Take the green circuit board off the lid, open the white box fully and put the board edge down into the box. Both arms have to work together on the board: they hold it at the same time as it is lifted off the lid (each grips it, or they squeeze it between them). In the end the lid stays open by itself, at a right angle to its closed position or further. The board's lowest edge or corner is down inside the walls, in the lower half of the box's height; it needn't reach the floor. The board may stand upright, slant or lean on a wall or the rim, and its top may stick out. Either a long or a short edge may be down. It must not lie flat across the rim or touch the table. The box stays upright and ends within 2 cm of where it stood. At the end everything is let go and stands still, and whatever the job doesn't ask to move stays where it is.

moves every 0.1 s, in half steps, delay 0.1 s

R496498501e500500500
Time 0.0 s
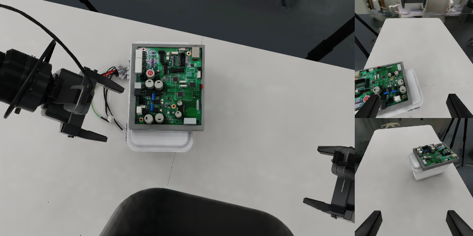C580 R566695259423559523532505595086e601667182 L477696286589537472471497404086e402671241

R486496501499498506500e501502504
R472490504501496514500e500502508
R461484507500494518500e499504513
R450480507499492525500e500504516
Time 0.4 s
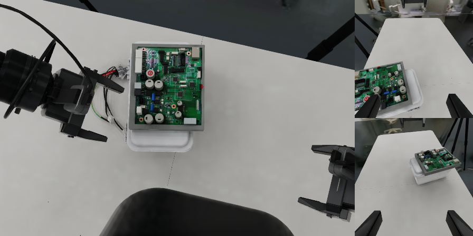C580 R562693260418553522530507595086e601667183 L477696286589537472471497404086e402671241

R442474507499492531500e499504521
R436468508497490533500e499506523
R432462509494490538500e498506527
R432458509493492541500e498506529
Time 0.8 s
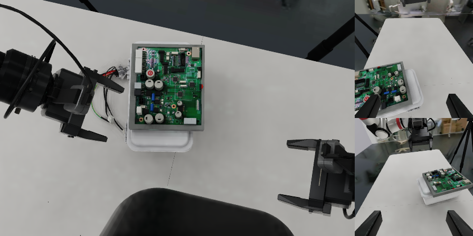C580 R551688261408537517523513597086e601668186 L477696286589537472471497404086e402671241

R435456511489492543500e496504530
R437454512485494544500e497504533
R442456517481496543500e495504534
R449460520477496544500e496504536
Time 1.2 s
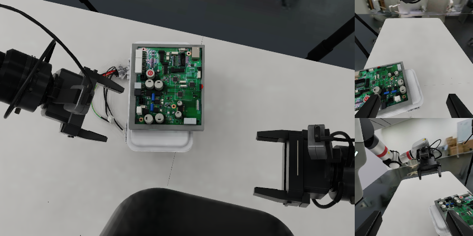C580 R536677264401503510510528596086e600669193 L477696286589537472471497404086e402671241

R457466526473498543500e496502538
R460474534468500540500e494502536
R466484539465504535500e494500536
R470496542462504531500e495498534
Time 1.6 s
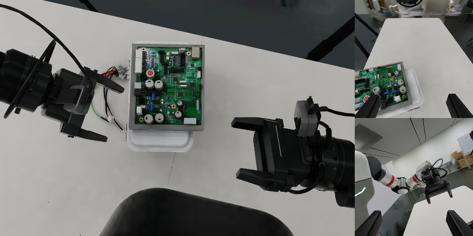C580 R528669270404474513499548587086e599669200 L477696286589537472471497404086e402671241

R475512545459506528500e494498536
R477526550456508522500e494496536
R479540550455508518500e493496534
R484552549456508512500e493494534
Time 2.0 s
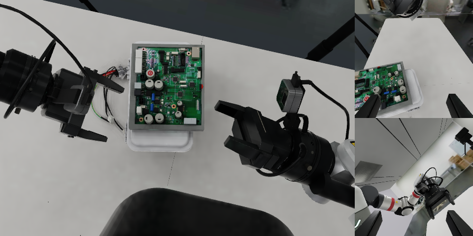C580 R523672280412462528491572569086e598669207 L477696286589537472471497404086e402671241

R486566546455510508500e495494532
R489574541454510504500e496494530
R493582534455510500500e496492526
R499584531458510495500e498492525
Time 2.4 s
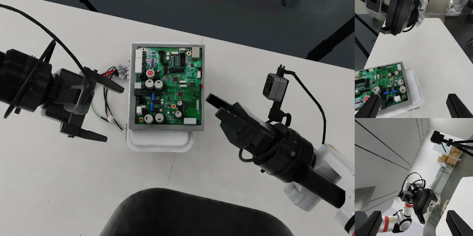C580 R521686290417469547491590542086e597668213 L477696286589537472471497404086e402671241

R503588524461510492500e497492523
R510584518465510491500e497492523
R513582513467508491500e497492521
R515574511471508490500e498492519
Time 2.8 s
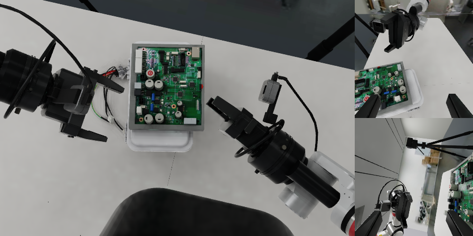C580 R522703294421487560497599516086e597666218 L477696286589537472471497404086e402671241

R516566509475508491500e497494515
R515556505479506490500e499494513
R513546501484504491500e498496511
R511532502488504494500e499496506
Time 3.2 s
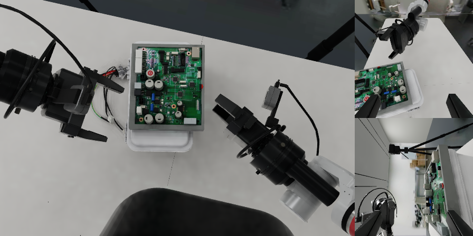C580 R525716296424503565503600499086e596665221 L477696286589537472471497404086e402671241

R508520500493502497500e499498504
R502508500e498498502
hold
hold
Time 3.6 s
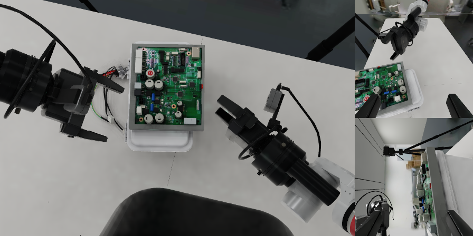C580 R527720296425507565505600495086e596665222 L477696286589537472471497404086e402671241

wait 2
L500506500502500502500e499500496
L500526502513498503500e495502487
L499550504527496508500e491504469
L494570501536496512500e486506456
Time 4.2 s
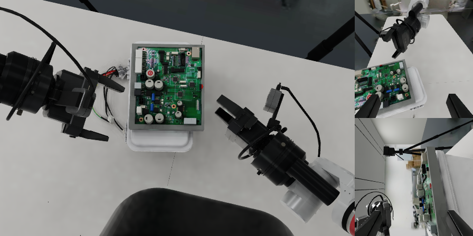C580 R526719296425507565505600495086e596665222 L477699287588541476472504404086e402671239

L494580499546498514500e483504444
L488582494555500516500e483502434
L486574491562506519500e484500428
L487562487566510520500e483496426
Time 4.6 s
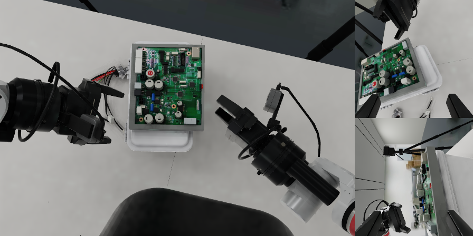C580 R526720296425507565505600495086e596665222 L475715288582557495470536412086e398671228

L491542486568514519500e485490425
L494522481568516519500e486486427
L498504482563516516500e488484431
L501492479556516514500e492482438
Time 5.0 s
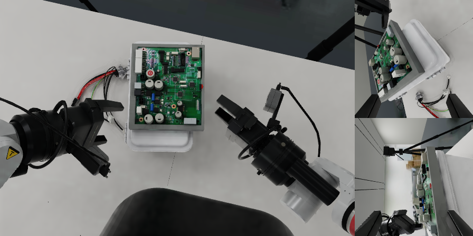C580 R526720296425507565505600495086e596665222 L473722287574565519454569444086e395669214

L504484481548514512500e494482448
L506482482535510509500e495486460
L504486489519504504500e499492476
L503494495508502500500e500496490
